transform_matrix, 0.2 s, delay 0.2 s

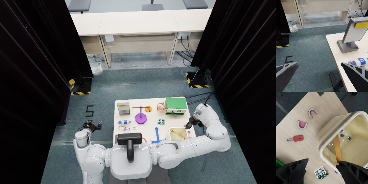R 284 -472 204, -7 24 -97, -69 69 22, 56. L 353 315 227, 77 -19 -61, -23 -97 1, 79. Camera -155 -43 1414, 56 -1 -83, -5 -100 -2
right matrix: -0.722 -0.688 -0.069 0.284 -0.681 0.691 0.242 -0.472 -0.119 0.221 -0.968 0.204; gripper: 0.056
left matrix: 0.594 -0.229 0.771 0.353 -0.135 -0.973 -0.185 0.315 0.793 0.006 -0.609 0.227; gripper: 0.079

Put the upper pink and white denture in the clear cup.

right matrix: -0.695 -0.719 -0.033 0.314 -0.710 0.677 0.194 -0.497 -0.117 0.159 -0.980 0.190; gripper: 0.057
